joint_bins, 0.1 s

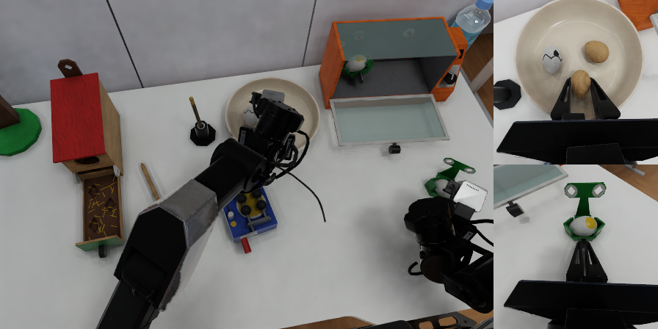R joints 19 96 -3 -46 -46 40, 254 -370 16, 65 -55 -52, -65 -76 0, 8. L joints -45 145 -123 21 17 -16, 464 -69 28, 66 -27 -70, -38 -92 0, 34. Camera 82 49 673, 44 -8 -89, -18 -98 0

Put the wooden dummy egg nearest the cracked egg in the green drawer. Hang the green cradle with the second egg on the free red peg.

128 114 117 154 128 128 0 127 123 128 135 129 127 69
